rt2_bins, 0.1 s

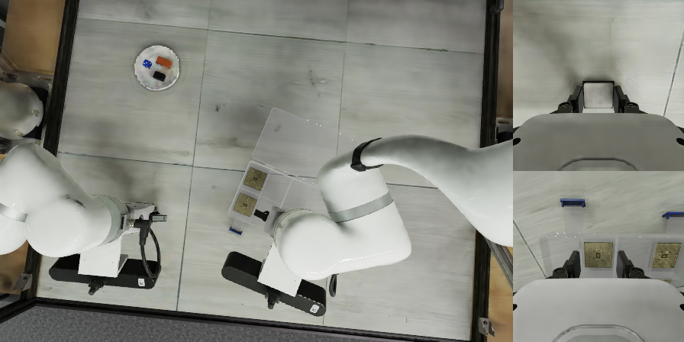R -177 -57 35, 0 0 -100, 28 96 0, 48. L -186 249 12, 0 0 -100, 0 -100 0, 40. Camera -123 13 708, 7 1 -100, 10 -100 0

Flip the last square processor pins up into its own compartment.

0 128 128 131 128 128 128 119 128 128 128 128 128 128 170
